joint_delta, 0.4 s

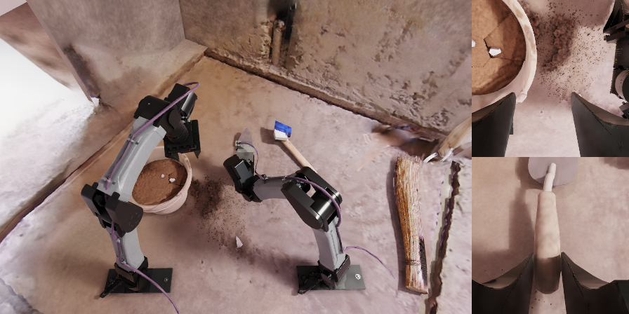R joints 45 118 63 19 41 24, 416 -40 41, 90 -4 -44, -3 -100 1, 28. L joints -27 107 124 -89 -5 -33, 324 144 259, 32 -6 -95, 10 -99 10, 58. Camera -161 -7 965, 56 0 -83, -1 -100 -1

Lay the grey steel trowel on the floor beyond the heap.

R495529491528485506472 L497503500495498502501
